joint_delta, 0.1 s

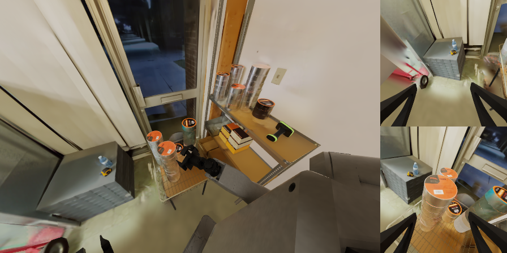R joints 30 -14 0 133 4 -35 1, 442 -243 41, 93 2 -37, 12 -96 26, 89. L joints -30 15 0 -133 -4 35 0, 444 249 37, 93 0 -38, -11 -95 -28, 90. Torso joints -135. Base. Head -51 43. Camera 180 -6 601, 46 -56 -69, -77 -63 -1

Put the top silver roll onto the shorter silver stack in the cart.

R500500500500500500500499 L500500500500500500500499 B505505512
